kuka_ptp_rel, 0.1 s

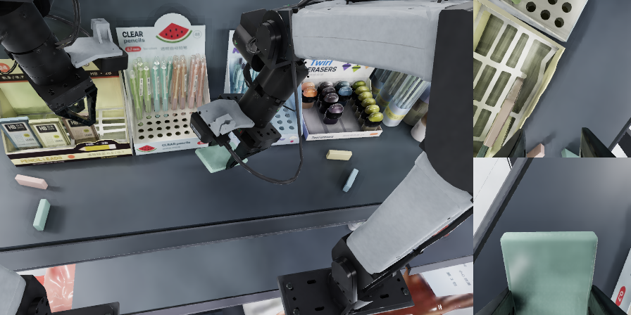R joints 19 91 62 -59 -30 -100, 232 -60 95, -14 48 -86, 88 46 11, 47. L joints -8 96 82 -72 10 51, 308 158 140, 3 -18 -98, -86 -51 6, 36. Camera -91 15 554, 55 -17 -82, -18 -98 9

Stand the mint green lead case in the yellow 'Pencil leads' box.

R: PTP_REL {A1 -0.99, A2 0.89, A3 -0.34, A4 0.74, A5 -3.31, A6 1.81}
R: GRIP(36.0)
L: PTP_REL {A1 -0.43, A2 -2.97, A3 -3.69, A4 2.21, A5 3.38, A6 -9.61}
L: GRIP(45.5)
